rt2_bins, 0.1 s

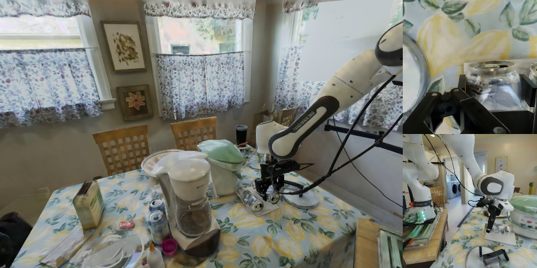R 431 -188 60, -20 12 -97, 50 87 1, 66. Camera 230 476 639, 63 -69 -36, -75 -65 -6

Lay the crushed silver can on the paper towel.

0 129 127 125 128 128 128 178
